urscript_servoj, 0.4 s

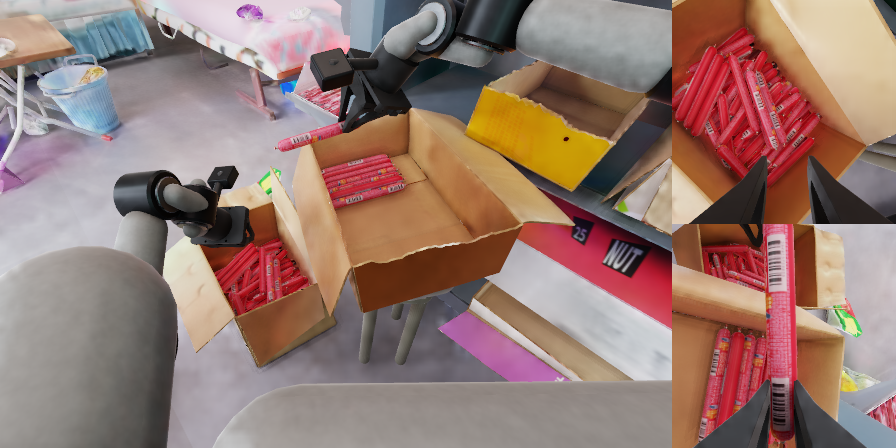R joints -67 38 -53 -106 5 20 -62, 539 38 598, 18 50 -85, 82 40 40, 14. L joints 4 25 14 -128 43 89 0, 503 238 374, 47 -26 -84, -16 -97 21, 25. Torso joints 127. Base. Camera 64 58 864, 69 0 -72, -1 -100 0
servoj([-1.1779, 0.6634, -0.9334, -1.8524, 0.0918, 0.3454, -1.0906]) # right
rq_move(216) # right
servoj([0.0674, 0.4426, 0.2357, -2.2295, 0.7433, 1.5520, 0.0054]) # left
rq_move(183) # left
set_torso([0.127])
set_base([0.000, 0.000, 0.0000])

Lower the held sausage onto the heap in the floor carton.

servoj([-1.1432, 0.4933, -0.9273, -1.7434, -0.0794, 0.2419, -1.0317]) # right
rq_move(235) # right
servoj([0.0130, 0.6882, 0.2812, -2.2704, 0.8512, 1.5171, -0.2241]) # left
rq_move(178) # left
set_base([0.000, 0.000, 0.0004])
